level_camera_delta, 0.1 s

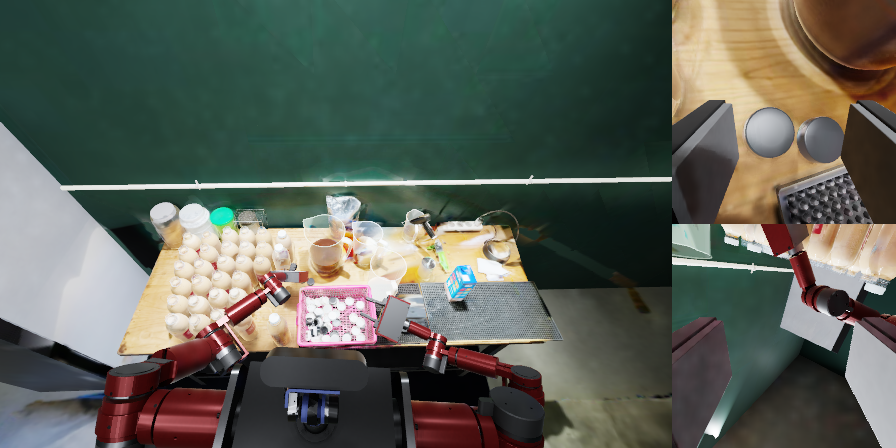R 127 1031 457, -91 -6 41, -41 26 -87, 51. L -156 1199 688, 34 78 52, 94 -28 -19, 46. Camera 1269, 1 77 64, 100 -1 0

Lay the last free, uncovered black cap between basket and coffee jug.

R500500500500500500499 L506446490500500500499
